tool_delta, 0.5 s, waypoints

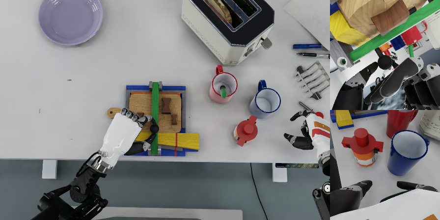R 336 1164 219, -64 69 33, 38 -9 92, 37, tips -51 103 196, -57 160 213, -54 106 159, -75 108 152, -95 111 146. L -28 1172 213, 93 33 14, 6 -52 85, 24, tips 34 113 188, 39 171 196, 42 129 142, 58 138 132, 77 145 123. Camera 1260, 0 97 22, 100 0 0

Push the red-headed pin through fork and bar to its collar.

R447541483492502515506t500501500i500499500 L505496501501501498476t500499500i500500500r500500500
